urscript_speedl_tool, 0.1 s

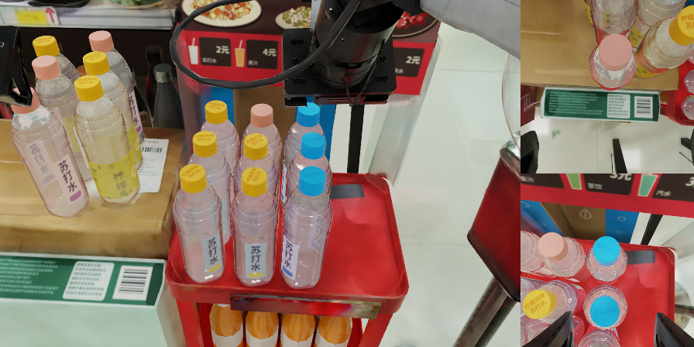R 75 276 414, 1 81 59, 100 -3 2, 52. L -282 245 362, 0 88 47, 100 -1 2, 98. Camera 551, 1 70 72, 100 -1 0

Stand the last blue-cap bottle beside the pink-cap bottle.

speedl(in_tool([-0.021, -0.006, -0.028, 0.01, -0.08, -0.02]), a=5) # right
rq_move(118) # right
speedl(in_tool([0.000, 0.000, 0.000, 0.00, 0.00, 0.00]), a=5) # left
rq_move(0) # left
